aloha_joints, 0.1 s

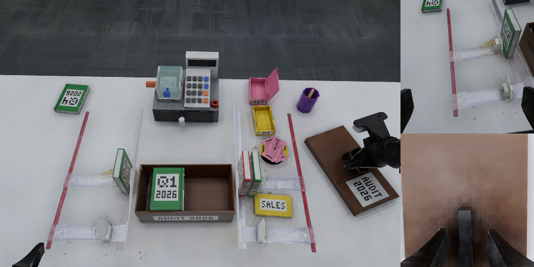R joints -33 110 -57 29 35 -76, 339 -440 48, 26 11 -96, 34 -94 -1, 35. L joints -2 0 -26 -3 68 2, 101 275 215, 78 -4 -62, -12 -99 -8, 100. Camera 13 -38 692, 54 0 -84, 0 -100 0
[-0.032, 0.007, -0.450, -0.056, 1.179, 0.035, 1.00, -0.573, 1.912, -0.999, 0.507, 0.618, -1.332, 0.35]

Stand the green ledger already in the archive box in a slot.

[-0.032, 0.007, -0.450, -0.056, 1.179, 0.035, 1.00, -0.562, 1.822, -1.069, 0.423, 0.766, -1.222, 0.36]
